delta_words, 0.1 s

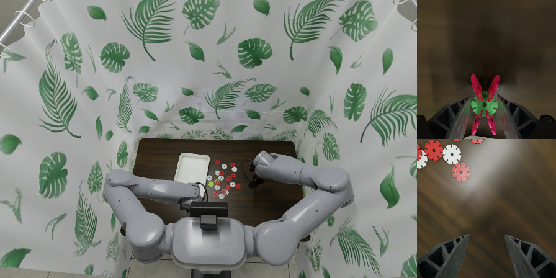R 241 1220 460, 0 100 0, 73 0 68, 40. L -84 1287 341, 3 100 -1, -100 3 -4, 30. Camera 1320, -1 85 52, 100 1 0

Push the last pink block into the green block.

R right 1 up 2 away 1 tipaway 0 close 1 L down 6 tipaway 0 close 6
